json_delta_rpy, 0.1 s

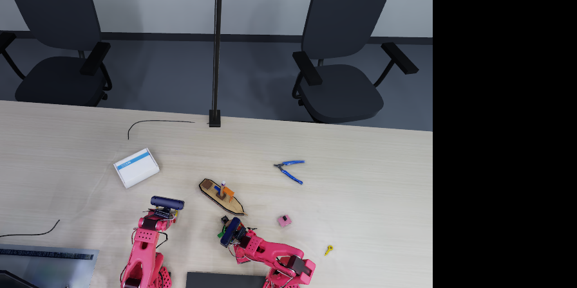R 64 -70 15, 1 -1 -100, 96 27 0, 7. L 162 176 93, 47 -4 -88, -10 -99 -1, 26. Camera -105 24 878, 57 0 -82, 4 -100 3

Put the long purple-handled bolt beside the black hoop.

{"right": {"position": {"x": 0.0, "y": -0.3, "z": 0.0}, "grip": 0.00}}
